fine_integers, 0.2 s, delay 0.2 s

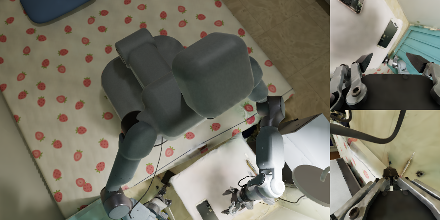R 268 -264 85, -28 60 -75, 33 -67 -66, 2. L 472 -62 382, 7 -61 -79, 51 -66 55, 92. Camera 124 -184 1516, -19 12 -98, 54 84 0
26774,-26448,8485,-23663,-5417,1971,179,47167,-6207,38227,23937,6830,-1374,9175

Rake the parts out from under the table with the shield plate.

27678,-29701,8337,-23903,-5102,1911,0,47164,-6222,38246,23939,6823,-1379,9234
